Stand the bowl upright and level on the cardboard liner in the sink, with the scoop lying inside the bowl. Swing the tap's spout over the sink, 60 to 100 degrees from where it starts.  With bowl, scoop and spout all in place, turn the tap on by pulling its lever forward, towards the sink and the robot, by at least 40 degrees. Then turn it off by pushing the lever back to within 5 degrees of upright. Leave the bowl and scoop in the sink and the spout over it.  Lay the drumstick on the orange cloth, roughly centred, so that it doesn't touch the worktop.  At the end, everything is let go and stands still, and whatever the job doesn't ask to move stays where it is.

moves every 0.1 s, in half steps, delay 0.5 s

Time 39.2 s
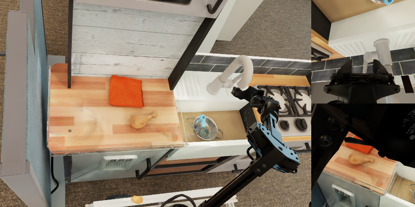C558 R621670362507568573401495514042

R416490478487520515500
R418496485489522516500
R417500486486522517500
R410502486485524519500
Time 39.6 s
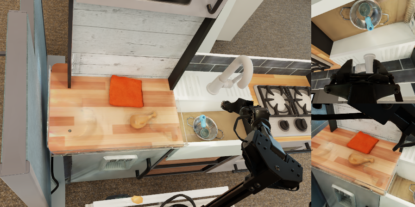C558 R608669347509579561402497519042

R404502484485526521500
R387504480480528525500
R378506476478532528500
R373508480478532528500
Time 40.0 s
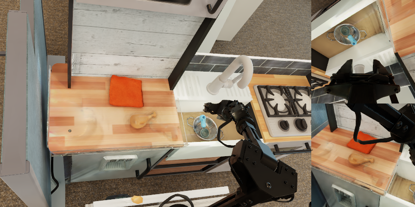C558 R591669341508587549408488536042

R373510480477532530500
R395514486483526525500
R415518492489520519500
R446522497492514511500
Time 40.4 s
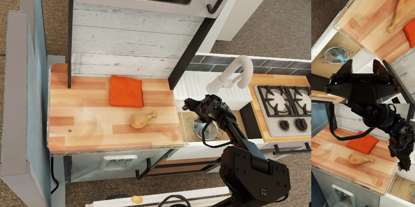C558 R572670338503593536423479560042

R470522498495508507500
R487514501498506506500
R493504503501506506500
R498500503501506503500
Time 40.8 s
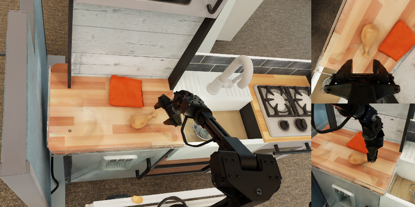C558 R552672335493597525440476576042

hold
R499498504
hold
hold
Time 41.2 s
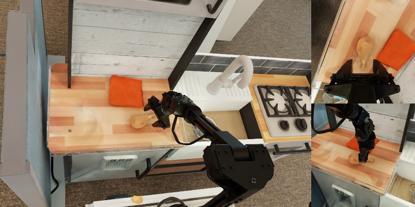C558 R544675334489598519445478581042

R498512506
R497526508502500501500
R495538507
R495540507
R497536505
R495528504
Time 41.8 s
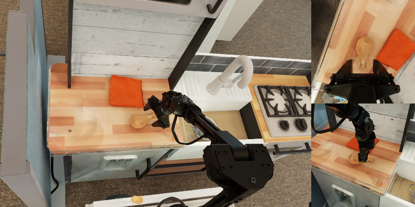C558 R544676335489597520446477581042

R496516502
R497506501
hold
hold
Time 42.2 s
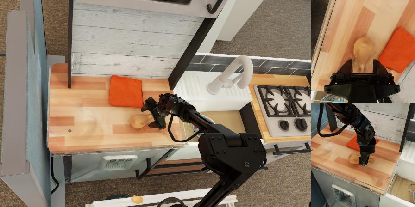C558 R544682336488597521448476582042

hold
R499498502500500500460
R500500500500500500460
R500500500500500500469
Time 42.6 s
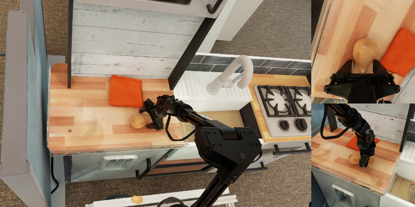C558 R543685337488597520448477582042

R501500498500500500470
R501500498500500500471
R500500500500500500471
hold
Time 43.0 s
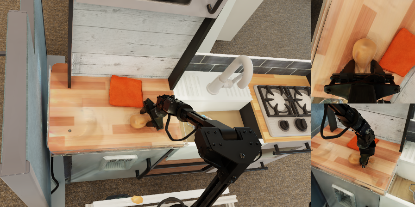C558 R543685337488597520447476582031

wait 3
R501484498
R499468497
R492470511498490499490
R483472527498484499490
R464478558499474497490
R448486578499464497490
R444494580498464496490
R449498574497466498490
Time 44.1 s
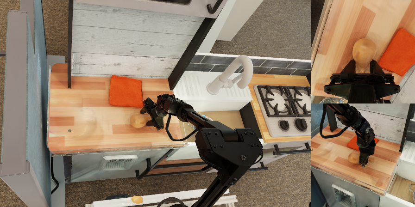C558 R543683337488597520448477582029

R460508555498474499490
R471516538498484499490
R486530512494490498490
R496536499494494498490
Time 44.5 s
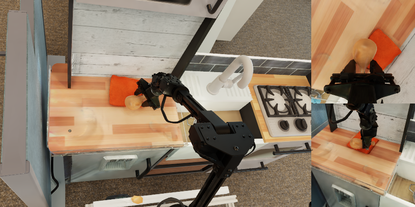C558 R535677351484597520435474571029

R502530494
R502522497
R499512497
R501504498
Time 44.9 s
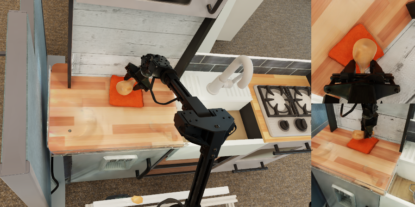C558 R528677362482597518424474560029

R500502500
hold
R498500499500500500521
R498500499500500500521
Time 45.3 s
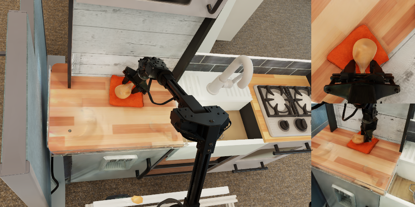C558 R528682361482597514423477559029

R506482502501500498517
R510462502
R509434484
R507412469
R506404460
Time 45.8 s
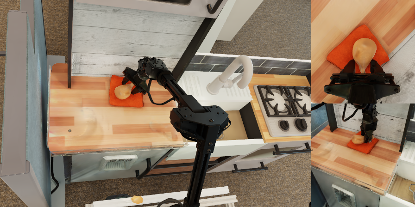C558 R528683361482597514423477559039

R506418453
R508442464
R505458475
R504478483
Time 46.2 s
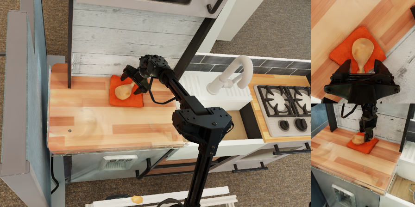C558 R528676360482597515422476559048

R504490491
R505496493
R505496493
R503496492
